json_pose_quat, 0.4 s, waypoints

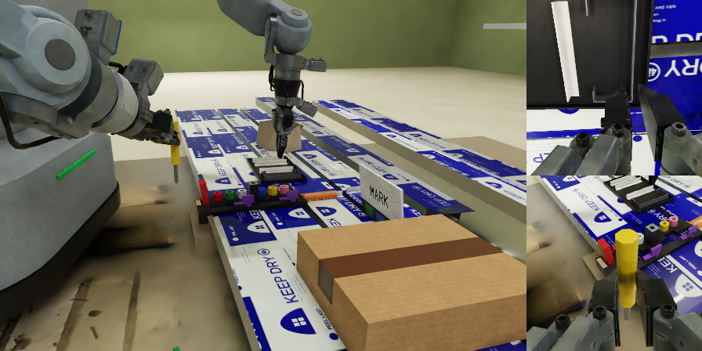R 237 -85 276, 24 83 -50, 96 -28 -1, 13. L 428 266 147, -8 -1 -100, 22 -98 0, 10. Camera 379 -722 448, 1 94 -34, 100 -1 0
{"right": {"position": [0.237, -0.085, 0.276], "rotation": [0.304, -0.695, -0.517, -0.398], "gripper": 0.013}, "left": {"position": [0.428, 0.266, 0.147], "rotation": [0.003, 0.993, 0.108, -0.039], "gripper": 0.010}}

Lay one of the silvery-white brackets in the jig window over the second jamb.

{"right": {"position": [0.238, -0.085, 0.277], "rotation": [0.305, -0.686, -0.525, -0.400], "gripper": 0.000}, "left": {"position": [0.432, 0.304, 0.151], "rotation": [0.008, 0.993, 0.107, -0.044], "gripper": 0.012}}
